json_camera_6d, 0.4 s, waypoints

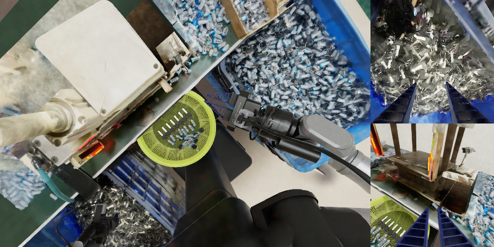R 68 -74 592, -92 -35 20, 29 -92 -28, 18. L -370 450 982, -1 -10 99, 100 4 1, 54. Camera 756, 0 17 -99
{"right": {"position": [0.068, -0.074, 0.592], "rotation": [-0.282, 0.200, -0.938, 0.286, -0.916, -0.281], "gripper": 0.018}, "left": {"position": [-0.370, 0.450, 0.982], "rotation": [0.040, -0.994, -0.101, 0.999, 0.039, 0.010], "gripper": 0.054}}

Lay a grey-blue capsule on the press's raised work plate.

{"right": {"position": [0.003, -0.014, 0.619], "rotation": [-0.211, 0.671, -0.711, -0.400, -0.723, -0.563], "gripper": 0.017}, "left": {"position": [-0.371, 0.450, 0.982], "rotation": [0.040, -0.994, -0.103, 0.999, 0.039, 0.010], "gripper": 0.055}}
